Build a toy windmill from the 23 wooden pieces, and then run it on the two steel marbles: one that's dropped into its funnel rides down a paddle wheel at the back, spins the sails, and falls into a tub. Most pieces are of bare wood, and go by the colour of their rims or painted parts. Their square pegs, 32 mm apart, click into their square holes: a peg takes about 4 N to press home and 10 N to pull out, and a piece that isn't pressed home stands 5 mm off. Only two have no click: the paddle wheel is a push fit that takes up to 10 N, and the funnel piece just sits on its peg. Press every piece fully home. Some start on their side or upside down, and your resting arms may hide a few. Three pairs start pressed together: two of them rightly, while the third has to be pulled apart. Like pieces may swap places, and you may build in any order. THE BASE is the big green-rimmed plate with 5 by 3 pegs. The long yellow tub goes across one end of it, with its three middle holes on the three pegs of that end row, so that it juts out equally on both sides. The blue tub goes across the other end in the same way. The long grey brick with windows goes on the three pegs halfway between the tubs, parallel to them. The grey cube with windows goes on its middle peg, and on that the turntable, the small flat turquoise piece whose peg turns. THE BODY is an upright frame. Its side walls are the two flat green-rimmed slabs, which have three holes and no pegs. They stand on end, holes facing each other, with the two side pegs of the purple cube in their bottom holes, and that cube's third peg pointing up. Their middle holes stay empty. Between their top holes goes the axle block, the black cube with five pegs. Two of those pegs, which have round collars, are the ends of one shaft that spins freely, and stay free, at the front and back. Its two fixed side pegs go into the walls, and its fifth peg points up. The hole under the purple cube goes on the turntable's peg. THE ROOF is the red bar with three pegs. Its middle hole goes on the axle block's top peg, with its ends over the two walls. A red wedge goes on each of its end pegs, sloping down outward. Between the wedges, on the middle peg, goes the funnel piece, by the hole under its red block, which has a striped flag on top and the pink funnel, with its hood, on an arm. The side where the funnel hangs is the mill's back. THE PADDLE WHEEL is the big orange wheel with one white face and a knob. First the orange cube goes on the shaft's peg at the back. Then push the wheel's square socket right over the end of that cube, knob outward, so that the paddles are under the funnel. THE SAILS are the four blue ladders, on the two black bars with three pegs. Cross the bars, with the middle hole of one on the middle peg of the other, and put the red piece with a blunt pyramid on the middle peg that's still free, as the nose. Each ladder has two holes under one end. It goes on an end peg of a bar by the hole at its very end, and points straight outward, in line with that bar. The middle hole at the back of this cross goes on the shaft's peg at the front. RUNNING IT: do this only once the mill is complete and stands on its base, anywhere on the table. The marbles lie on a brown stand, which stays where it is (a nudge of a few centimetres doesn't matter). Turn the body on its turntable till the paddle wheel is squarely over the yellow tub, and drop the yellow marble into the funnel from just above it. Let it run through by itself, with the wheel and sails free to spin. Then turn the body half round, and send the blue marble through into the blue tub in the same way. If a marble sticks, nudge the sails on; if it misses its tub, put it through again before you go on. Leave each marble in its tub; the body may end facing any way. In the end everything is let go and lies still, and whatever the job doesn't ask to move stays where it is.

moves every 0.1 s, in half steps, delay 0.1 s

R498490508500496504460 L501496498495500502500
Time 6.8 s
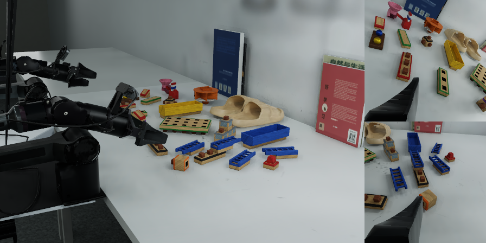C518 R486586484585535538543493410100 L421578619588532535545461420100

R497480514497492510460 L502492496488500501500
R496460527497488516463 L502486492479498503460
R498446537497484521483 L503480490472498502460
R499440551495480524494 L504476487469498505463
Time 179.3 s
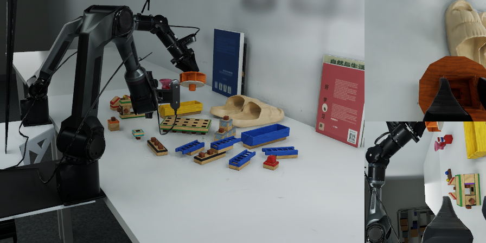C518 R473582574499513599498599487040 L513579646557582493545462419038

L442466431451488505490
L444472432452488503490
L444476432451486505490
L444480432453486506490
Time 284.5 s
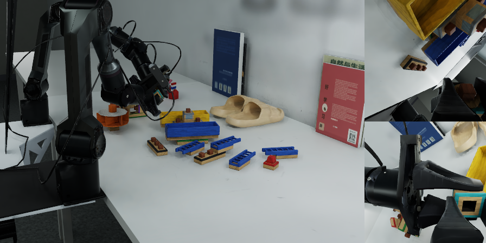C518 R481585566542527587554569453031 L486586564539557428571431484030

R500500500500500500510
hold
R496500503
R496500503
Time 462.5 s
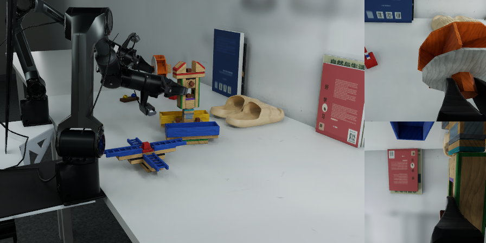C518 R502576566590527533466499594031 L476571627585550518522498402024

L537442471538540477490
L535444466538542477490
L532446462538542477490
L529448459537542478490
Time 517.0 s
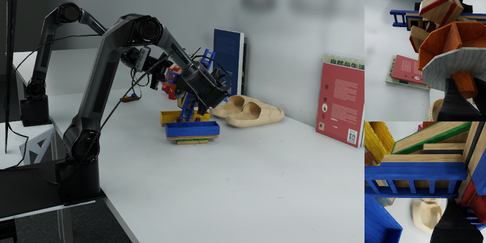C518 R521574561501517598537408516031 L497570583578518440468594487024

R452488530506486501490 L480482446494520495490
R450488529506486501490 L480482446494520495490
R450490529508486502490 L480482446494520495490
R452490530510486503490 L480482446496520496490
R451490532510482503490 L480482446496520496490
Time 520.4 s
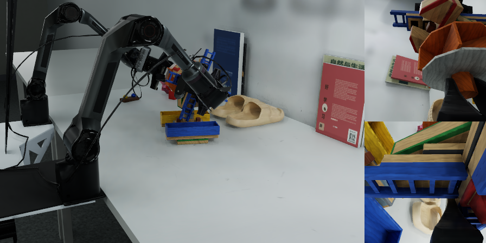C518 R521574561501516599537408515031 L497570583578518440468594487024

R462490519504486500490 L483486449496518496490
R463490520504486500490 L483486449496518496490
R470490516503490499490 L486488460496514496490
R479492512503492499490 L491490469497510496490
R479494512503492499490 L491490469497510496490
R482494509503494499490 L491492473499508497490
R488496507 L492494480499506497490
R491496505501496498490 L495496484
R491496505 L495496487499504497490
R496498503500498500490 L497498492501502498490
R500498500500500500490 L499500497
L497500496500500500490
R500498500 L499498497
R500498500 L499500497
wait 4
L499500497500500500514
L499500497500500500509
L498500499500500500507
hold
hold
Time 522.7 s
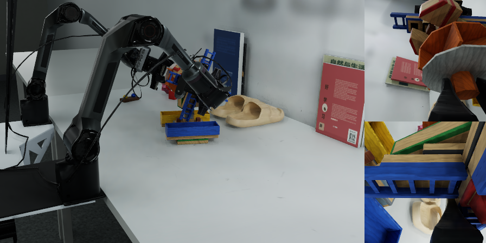C518 R521574561501517599537408515031 L497570583577518439468594487033

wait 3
L488498514
L474496525
L464492545497494501500
L461490561493488501500
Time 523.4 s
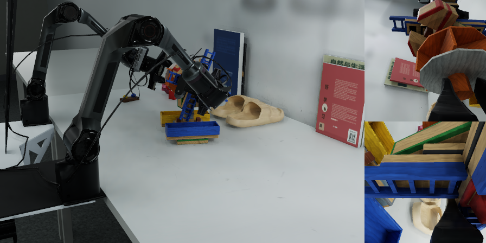C518 R521574561500517599537408515031 L493569584577518438467593486033

L474492570481478502500
L488496570472470502500
L501500574468462502500
L506500579468458502500
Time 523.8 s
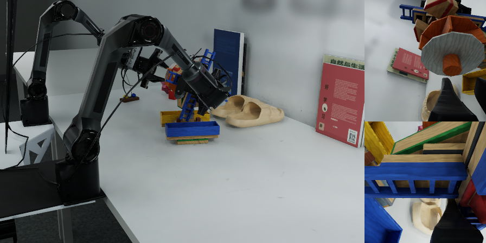C518 R521574561500517599537408515031 L489570592583513446467590471033

L509502582470454501500
L509504587472454502500
R501500498500506500490 L509506589472452502493
R499500497500508500490 L509506594474452503493
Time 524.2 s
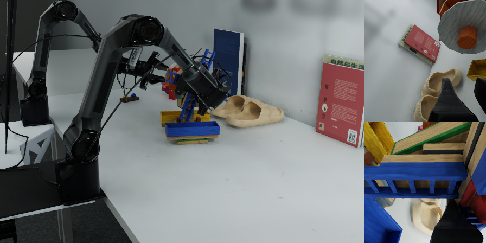C518 R521574561500517599537408515031 L490571603593508464474582450030

R498502495500512500490 L509508596476450504500
R500500491499514497490 L509510600475450506500
R500500491499516497490 L506514601477450506500
R500500491499516497490 L504514600476450508500
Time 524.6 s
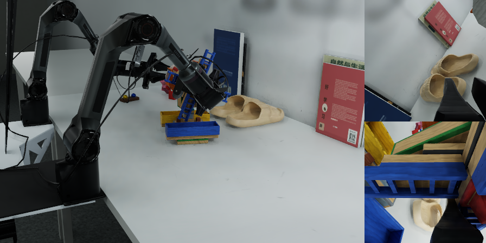C518 R520574561506516599539409513031 L492571615599506487487574434026

R500500491498516499490 L501514598473450509500
R500500491498516499490 L499514598471452508500
R500500491499516497490 L495512591470452507500
R497500492499516497490 L494510584469454505500
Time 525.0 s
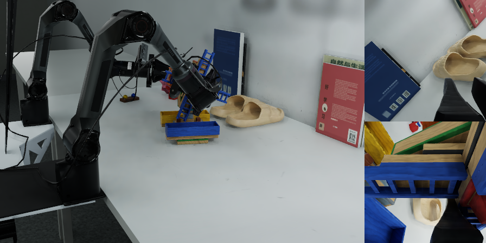C518 R520574559513516598540409510031 L493573630599510511503563423026

R497500492499516497490 L491512582469454505500
R497500492498514499490 L491512582469456505500
R497500492498514499490 L488512583467456504500
R497500492498514499490 L488510583468456502500
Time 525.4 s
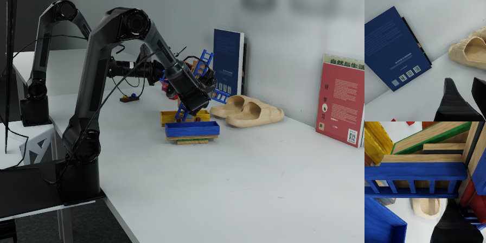C518 R519574558520516597541409507031 L491576642593516532520550416026

R497500492499514497490 L487508585470454501500
R497500492499514497490 L486510582471454499500
R498500495499510497490 L484514581472454502500
R500500496498506499490 L485522580471456504500
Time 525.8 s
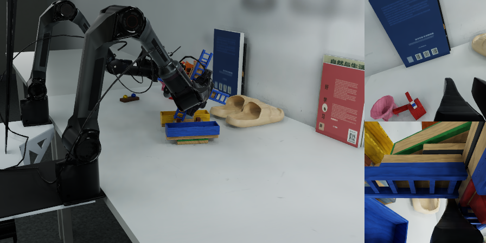C518 R519574558526516595541409504031 L489577654583522551542536417026

L486532578471456506500
L486538573469458505500
L488542570468458506500
L491544564466460506500
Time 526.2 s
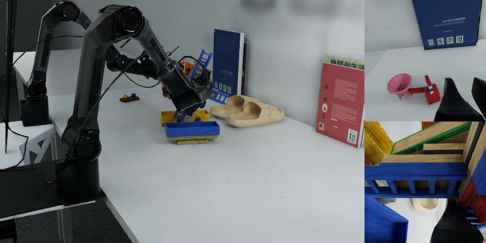C518 R519574557527516595540409504031 L486581666569532565561524424026

L494548557462464504500
L498548548462468504500
L501538534472478502500
L506532529479484503500
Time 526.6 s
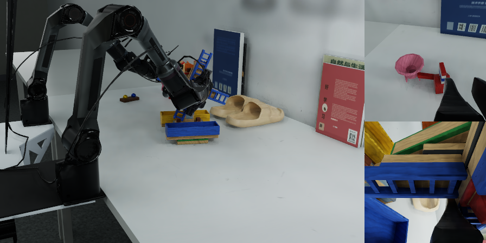C518 R519574557528517595540409504031 L486587672557544569572513432026

L509528527482490500500
L511524528485492499500
L508522524487492500500
L506516519491496500500
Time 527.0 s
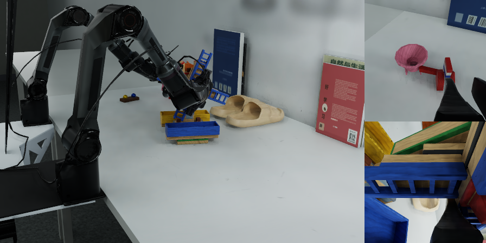C518 R519574557528517595540409504031 L487592676552550569577507436026

L506512519495498502500
L508512520
L511512523
L509512522
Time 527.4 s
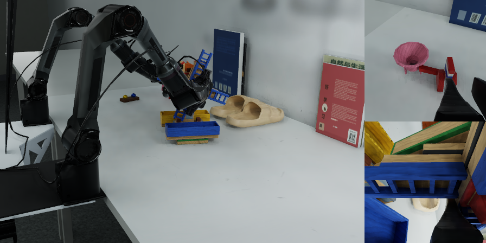C518 R519574557528517595540409504031 L488593677551551569578506437026

L506510519
L504506515
L503504513
L503502513
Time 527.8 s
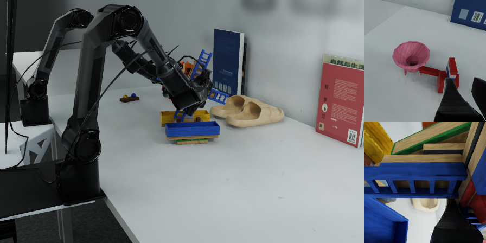C518 R519574557528517595540409504031 L489594678551552569578506438026

L504502511
L504502511
L500502509
L500502504
hold
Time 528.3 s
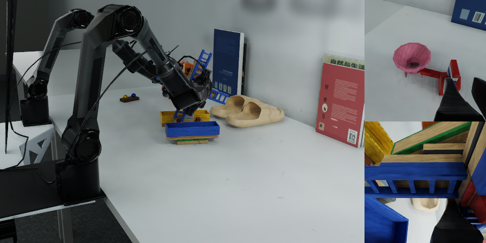C518 R519574557528517595540409504031 L489595679551552568578505437026

hold
hold
hold
R500500500500500500514 L510510516
R500500500500500500509 L521520530
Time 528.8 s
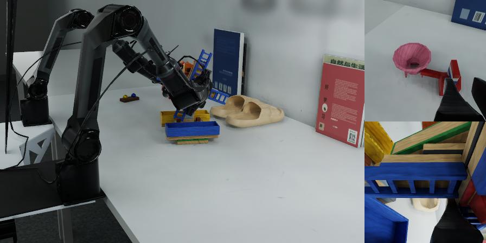C518 R519574557528517595540409504032 L489595680551552568578505437026

R500500500500500500507 L524524537
R501512498 L524524532
R498512486 L520516523
R494510471 L516510517
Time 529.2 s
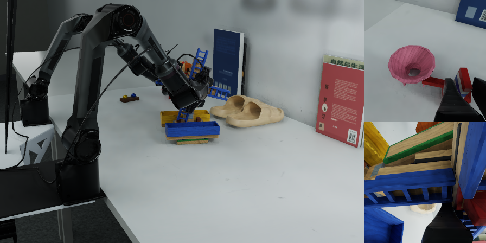C518 R518572557527514595540408502040 L493600685551553568578505438026

R488506447 L512506512
R482502433 L509504509
R476488426 L506500505
R475476425 L504500502
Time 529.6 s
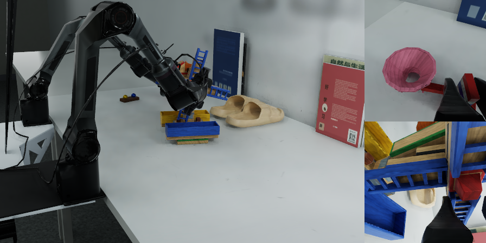C518 R517570548529515595540408502040 L494601687551553568578504438026

R475476437
R478468449497496501500 L502498501500500500473
R480462459496494503500 L502498501500500500473
R484460465496496503500 L500498500500500500488
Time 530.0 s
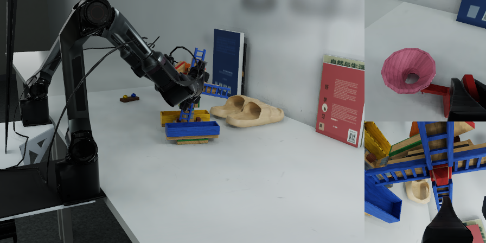C518 R514563539528513595539408501040 L495601687551553568578505438010

R488470474 L500498500500500500492
R493476479 L500498500500500500492
R495480482 L500498500500500500492
R497482483
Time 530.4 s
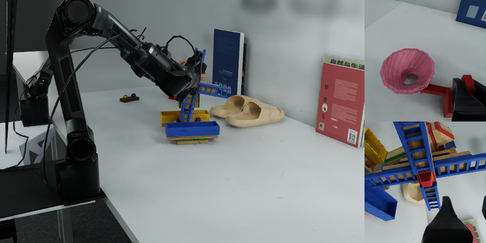C518 R512556535527514595540408502040 L495601687551553568578505437008

R498486486
R500490487494500499500
R499492488494500499500
R500492487494500499500
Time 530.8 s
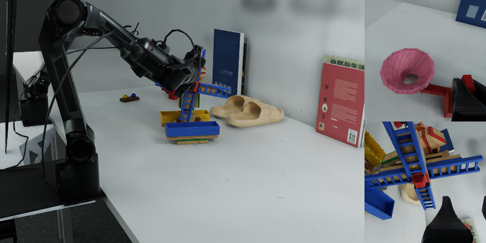C518 R511553533526514595540408502040 L495601687551553568578505437008

R500492487494500499500
R503498490
R504502493
R504506496
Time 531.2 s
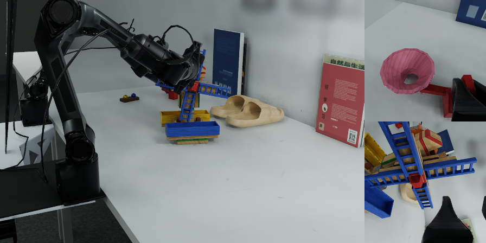C518 R510551532526515595540408503040 L495601687551553568578505437008

R504506496
R504506496
R504506496
R504504497
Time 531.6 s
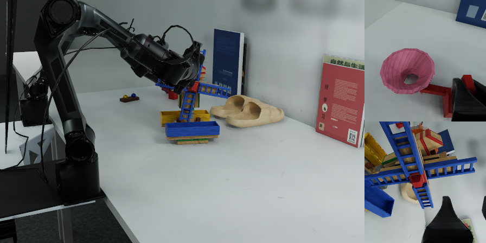C518 R510552532526516595540408504040 L495601687551553568578505437008

R505504498
R503502499
R503502499
R503504499
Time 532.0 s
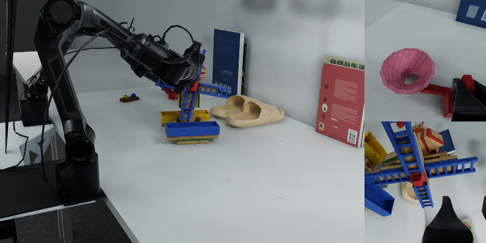C518 R510552532526516595539408505040 L495601687551553568578505437008

R503504499
hold
L504486497
L504470496501502498492
L520448486502506492492
L534426477503510486492
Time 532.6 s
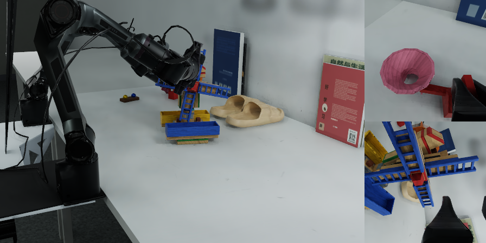C518 R511552532526516595540408505040 L495599687551554567577504437008

L552402463505516480492
L563388449507522477492
L565380436506524474492
L564376429506526474492
